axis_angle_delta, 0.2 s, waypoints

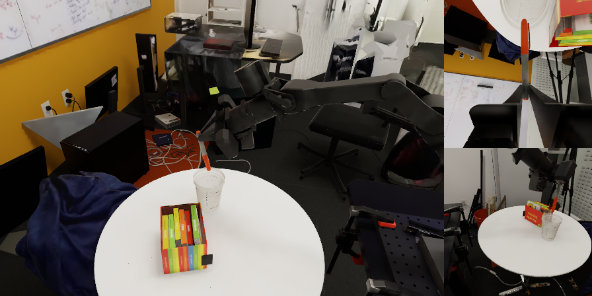R 622 -131 263, 84 7 -54, -17 98 -13, 8. Camera 475 464 650, 13 -81 -57, -98 -19 4

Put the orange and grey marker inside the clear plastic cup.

position: 0.0 0.0 -0.3; rotation: 0.46 -0.65 -0.60 0.2; gripper: 0.0
